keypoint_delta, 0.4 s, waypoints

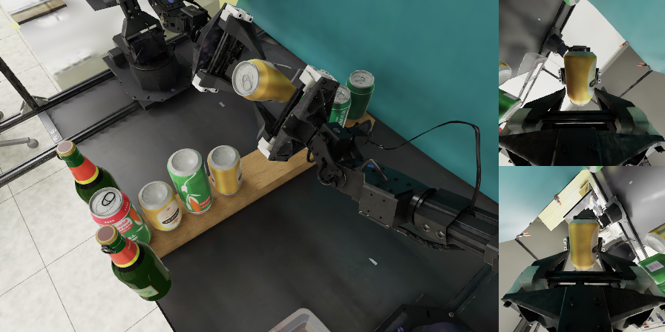R 21 398 417, -48 8 87, -49 80 -34, 63. L -10 393 449, 69 8 -72, 48 -80 37, 63. Camera 699, -3 83 55, 100 3 0

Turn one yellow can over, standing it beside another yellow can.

R499529503491569496461455470 L500531499502570503473456478
